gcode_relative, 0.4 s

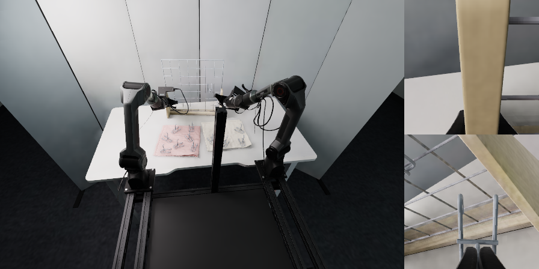R 394 -129 165, 80 27 -54, -11 -81 -58, 2. L 526 197 110, 86 -12 -49, -13 -99 1, 11. Camera -487 81 780, 71 -8 -70, -11 -99 0

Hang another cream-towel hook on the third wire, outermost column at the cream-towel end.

T1 G91 G1 X10.0 Y11.5 Z10.3 A-20.5 B-15.6 C0.3 S0.0
T2 G91 G1 X0.0 Y0.0 Z0.0 A0.0 B0.0 C0.0 S0.0
